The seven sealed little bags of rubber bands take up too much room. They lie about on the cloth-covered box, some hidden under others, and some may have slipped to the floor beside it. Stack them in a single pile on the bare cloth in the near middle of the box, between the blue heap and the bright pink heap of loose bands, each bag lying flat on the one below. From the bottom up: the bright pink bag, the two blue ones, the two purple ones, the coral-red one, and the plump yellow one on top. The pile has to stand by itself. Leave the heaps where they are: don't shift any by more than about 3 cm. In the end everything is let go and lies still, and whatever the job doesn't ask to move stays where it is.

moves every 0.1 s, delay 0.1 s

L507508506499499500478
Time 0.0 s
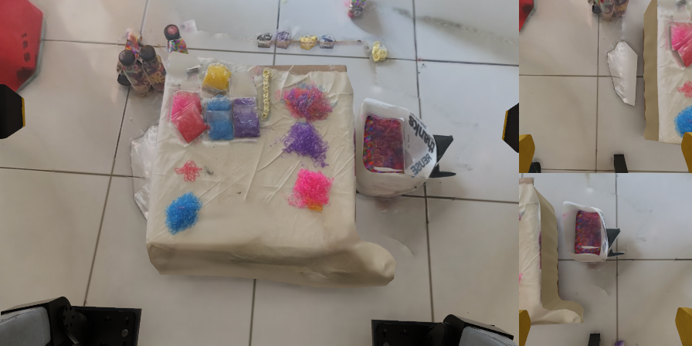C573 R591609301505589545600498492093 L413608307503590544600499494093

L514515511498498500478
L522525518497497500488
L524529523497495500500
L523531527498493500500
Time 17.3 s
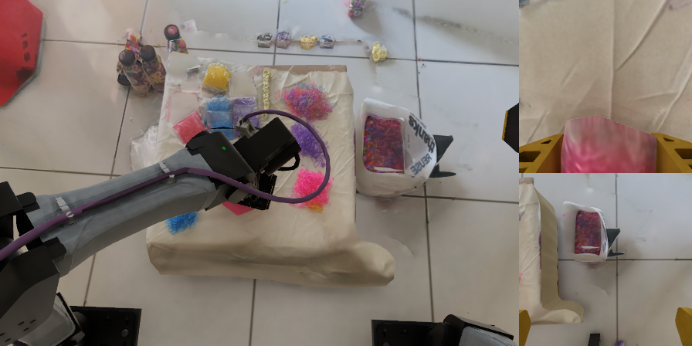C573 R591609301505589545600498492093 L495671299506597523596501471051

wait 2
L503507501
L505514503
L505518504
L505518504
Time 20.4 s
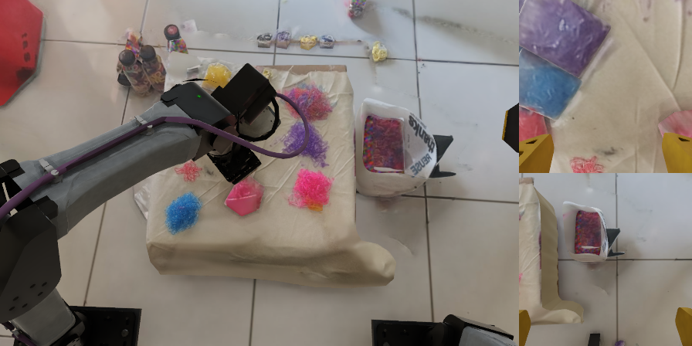C573 R591609301505589545600498492093 L486666316506597524554517418068

L488481520500530503500
L488485520500530504500
L488489519499529504500
L492494511498522503500
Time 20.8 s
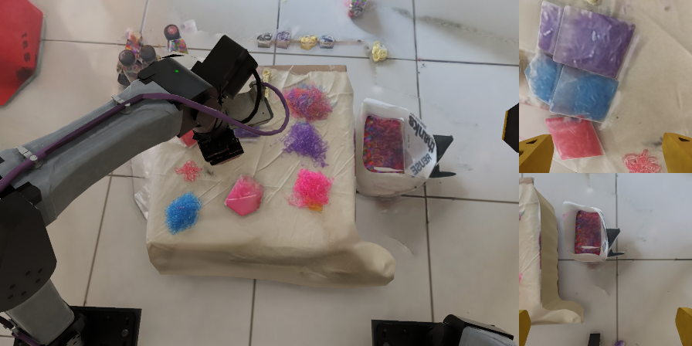C573 R591609301505589545600498492093 L482662324507596525530522407068

L494497509497520503500
L496498508497519502500
L496498510498518502500
L496497507498513500500
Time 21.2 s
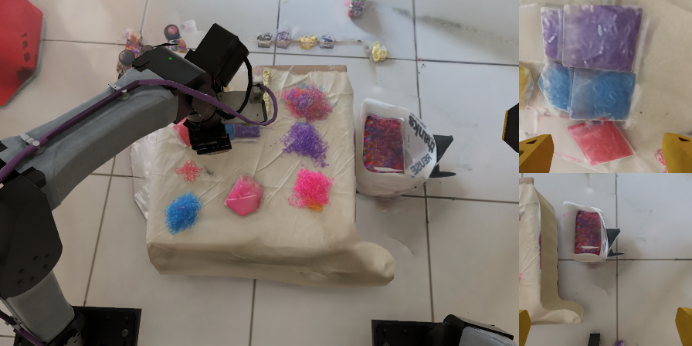C573 R591609301505589545600498492093 L480664327507597524513523403068

L499498504498509499500
L503498503498506498500
L505501503498503497500
L505503503498502497500
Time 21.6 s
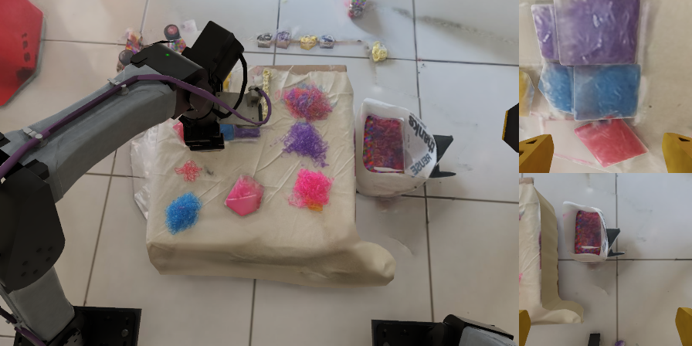C573 R591609301505589545600498492093 L478665328506597522504522403068

L504503503498501497500
L505500504499501496500
L505498504499501496500
L505496504500500496500
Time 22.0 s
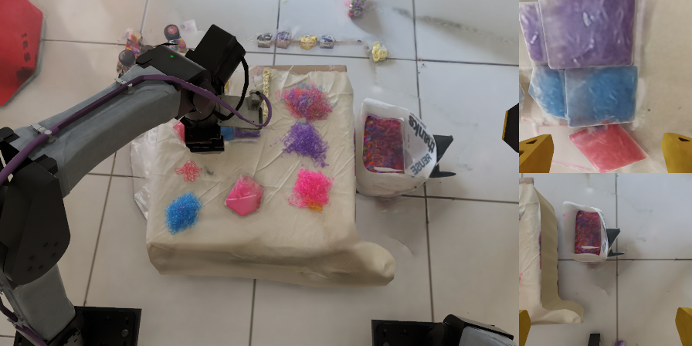C573 R591609301505589545600498492093 L478668328505598521502521402067

L504496504499500496500
L504496504500500496500
L504496503499500496500
L504495503499500496500
L504496503499500496500
L504496503499500496500
L504496503499500496500
L504496503499499496500
L504495503499499496500
L504495503500499496500
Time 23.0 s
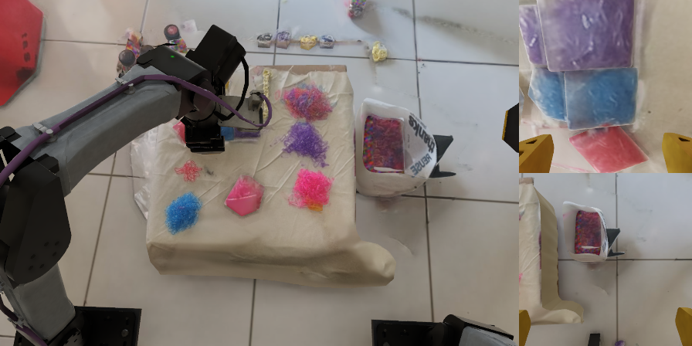C573 R591609301505589545600498492093 L478668328506598520501520402067

L503495504500499496500
L503495504500499496500
L503495504500499496500
L503495504500499497500
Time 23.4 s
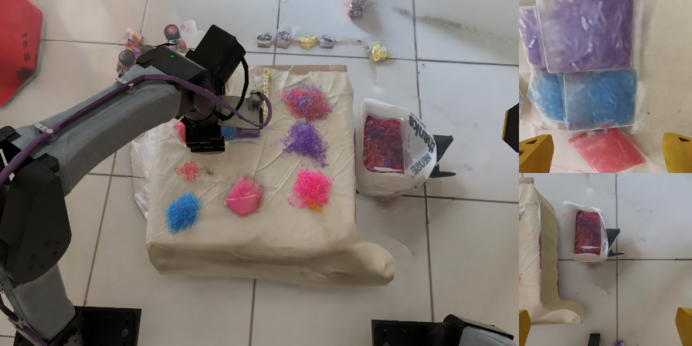C573 R591609301505589545600498492093 L479668328506598520502520402067

L503494504500499497500
L503494504500499497500
L503494504500499497500
L503495504500499497500
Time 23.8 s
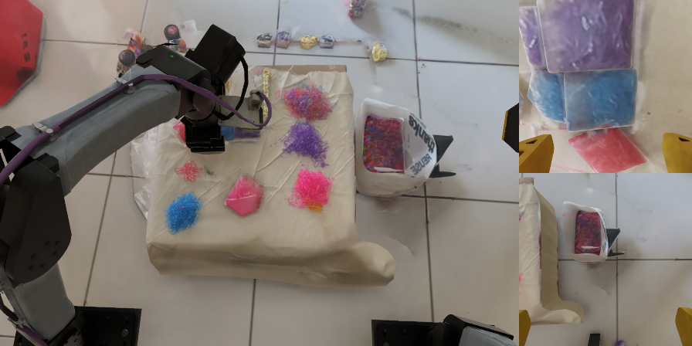C573 R591609301505589545600498492093 L479668328506598520502520402067

L503495504500499497500
L502495503
L502495503
L502495502
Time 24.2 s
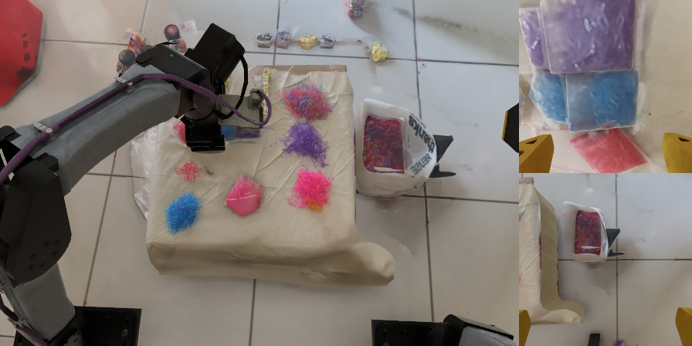C573 R591609301505589545600498492093 L479668328507598520502520402067

L502495502
L504504503
L505511503
L505514504
L505516502
L504516500
L503516498
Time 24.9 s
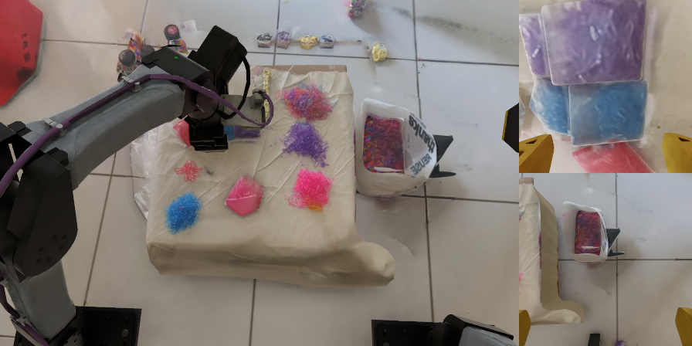C573 R591609301505589545600498492093 L480671330508597521502521402067

L502514498
L502513497
L502513498
L502513498
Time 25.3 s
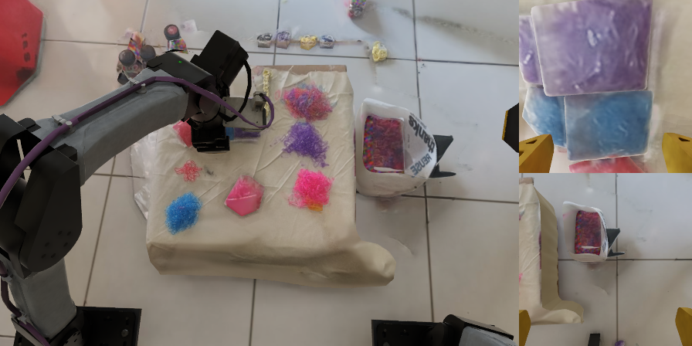C573 R591609301505589545600498492093 L480674331508597521502521402067

L502513497
L502511497
L501509496
L501507496
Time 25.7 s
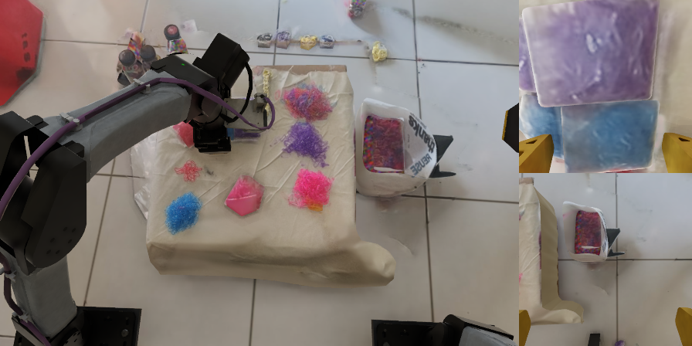C573 R591609301505589545600498492093 L481676331508597521502521402067

L501506495
L500505495
L500506494
L500506494
L500506494
L500505494
L500505494
L500505494
L500505494
L500505495
L500505495498499499495
L500505495498499499495
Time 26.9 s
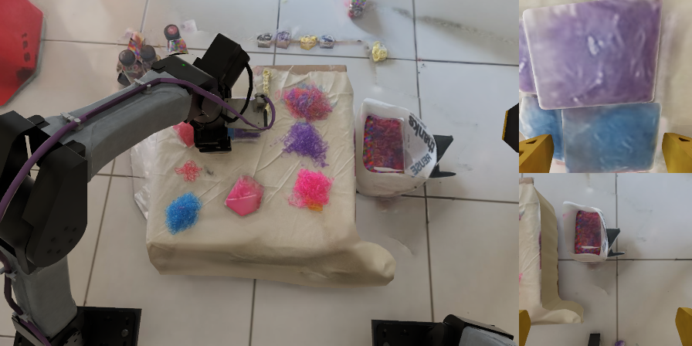C573 R591609301505589545600498492093 L481676331509597521502521402065

L500505495499499499494
L499505496499499499494
L499504496499499500494
L499504498499499500494
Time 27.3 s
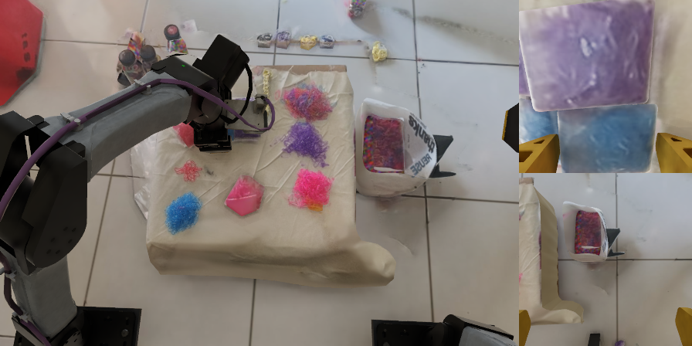C573 R591609301505589545600498492093 L481677330509597520502520402057

L499504498500499500494
L498503498500499500494
L499503498500499500495
L499504498500499500495
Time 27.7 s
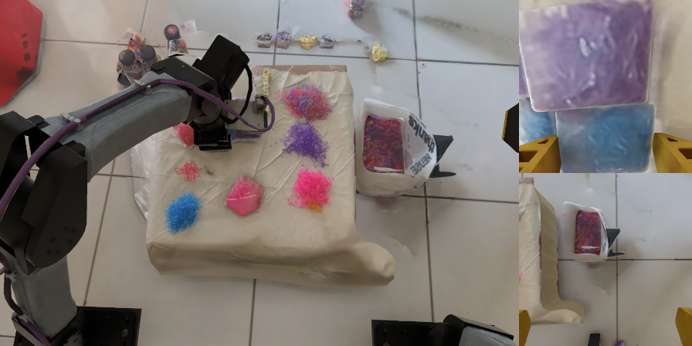C573 R591609301505589545600498492093 L481677330509597520502520402055

L499504498500499500507
L498504498
L499503498
L499504498
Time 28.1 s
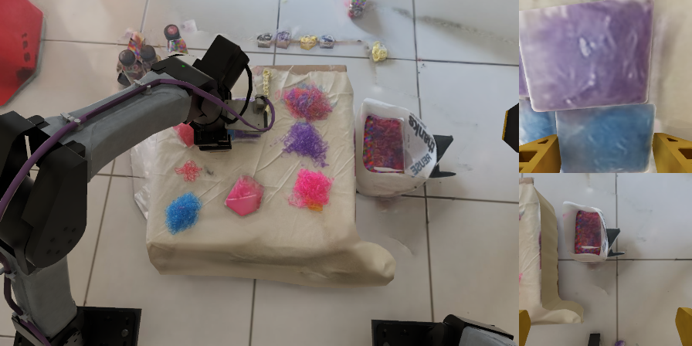C573 R591609301505589545600498492093 L481677330509597520502520402055

L499503498
L498503498
L499503498
L499504498
L497492498
L494481498
L496463488496500500500
L498445479493501500500
L501440468492502499500
L504441459492503498500
L504448450492503498500
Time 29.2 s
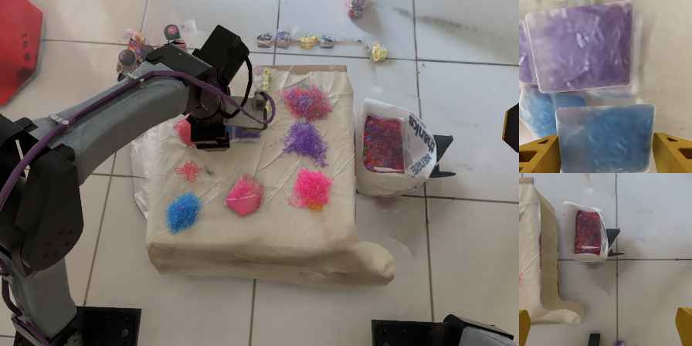C573 R591609301505589545600498492093 L481668326509599514501514401055

L506458445490503498500
L504464444490502499500
L501469443489501499500
L497476455491500500500
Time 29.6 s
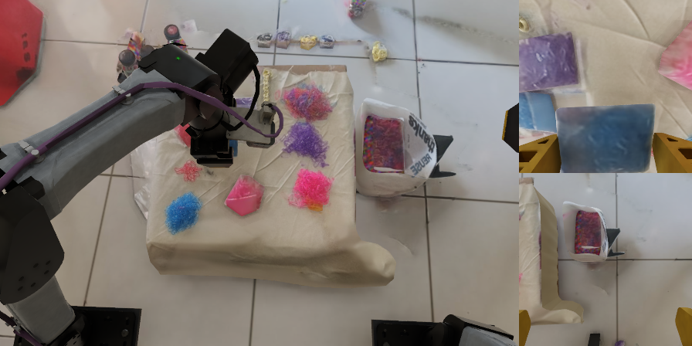C573 R591609301505589545600498492093 L485660312511599507496507400055

L497479455491500500500
L498480454491500500500
L499480450491500500500
L499479457492500500500
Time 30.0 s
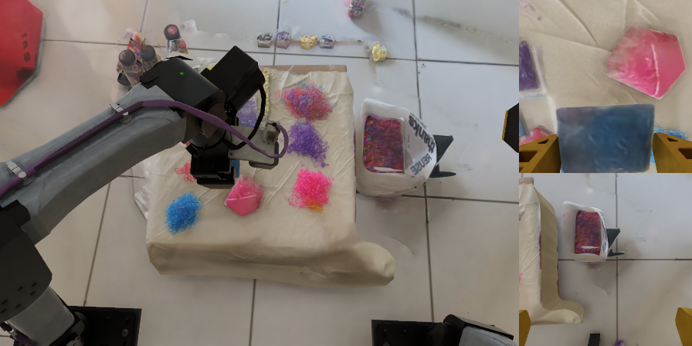C573 R591609301505589545600498492093 L486658302511599499494500400055

L500485466493500500500
L500492472493499500500
L500497474493500500500
L501497476494500500500
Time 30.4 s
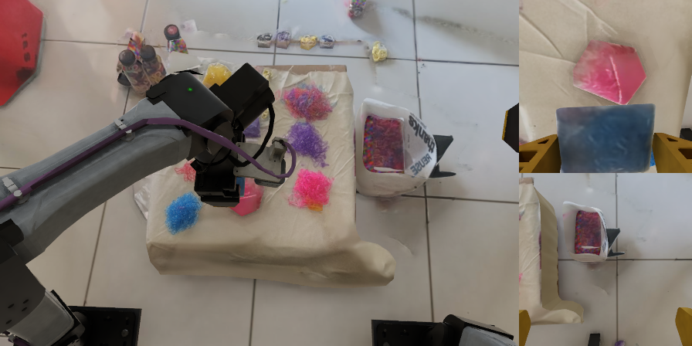C573 R591609301505589545600498492093 L488658295511599494493495400055

L500495481495500500500
L500496487497499500500
L499497491
L499500493
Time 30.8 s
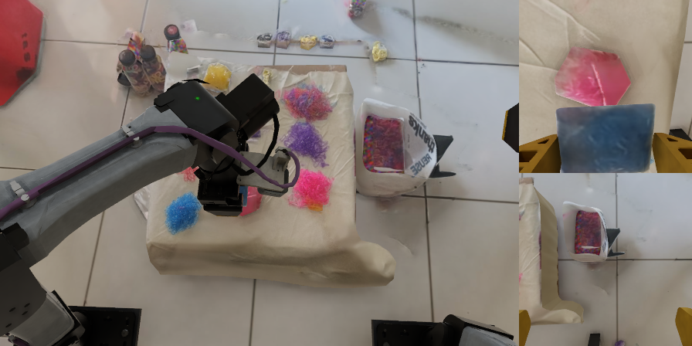C573 R591609301505589545600498492093 L489659292511599492493492401055

L501502495
L503503496
L503503496
L502502496
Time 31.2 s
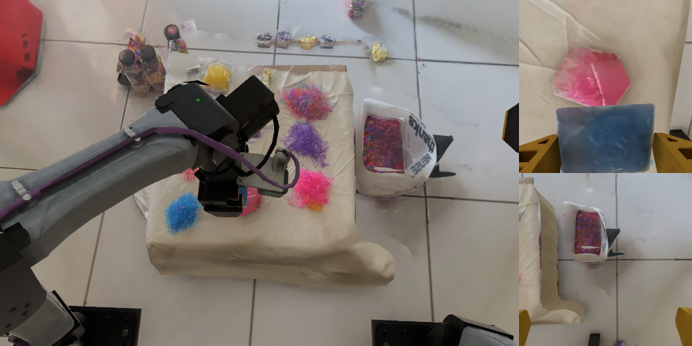C573 R591609301505589545600498492093 L489660293511599492493493401055

L501501495
L500500494
L500500494
L500500494
L500500494
L500500494
L500500495
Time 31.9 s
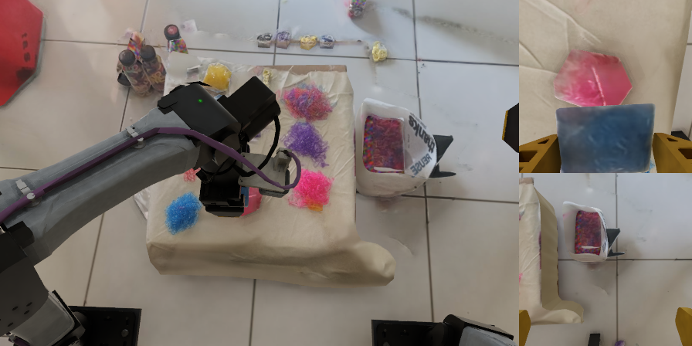C573 R591609301505589545600498492093 L489660293511599492493493401055

L499500496
L499500496
L499500496
L499500496
L499499496
L500499496
L499499497
L499499497
L499499498
L499499498
L499499498
L499499498
L499499498
L499499498
L499499498
L499499498
L499499498
L502510499
L504518500
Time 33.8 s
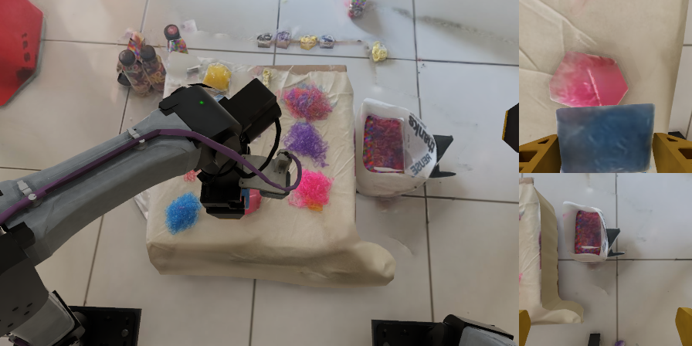C573 R591609301505589545600498492093 L490660292511599491493491401054

L505521501
L509522505
L510519507
L510517508502500497500
